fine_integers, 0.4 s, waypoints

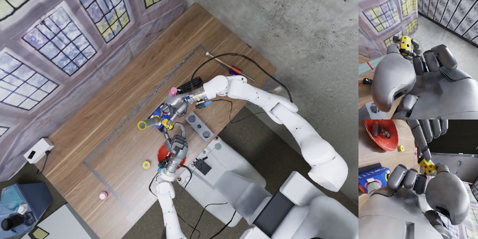R 525 22 313, -32 94 -7, -68 -18 71, 28, tips -47 -143 236, -46 -183 236, -17 -140 135, 2 -140 134, 18 -144 125. L 496 24 294, 85 -22 48, -45 -77 45, 49, tips -65 136 230, -63 195 229, -28 144 137, -6 147 132, 11 152 128. Camera 395 82 1123, 11 -13 -98, -74 -68 0
52463,2242,31288,-11055,17773,19081,2780,-4748,-14260,23551,-4571,-18266,23594,-1667,-13996,13541,226,-14033,13436,1793,-14444,12489,49624,2409,29438,13223,1946,20767,4857,-6516,13560,22953,-6316,19465,22911,-2750,14371,13660,-610,14745,13223,1114,15194,12783

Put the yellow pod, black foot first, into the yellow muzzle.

52560,2133,31733,-11082,17661,19056,0,-4749,-14258,23552,-4570,-18265,23593,-1667,-13996,13541,229,-14026,13446,1791,-14449,12484,49809,2392,29062,13421,1892,20744,5419,-6582,13422,22965,-6361,19575,22921,-2750,14371,13659,-610,14745,13223,1118,15184,12795
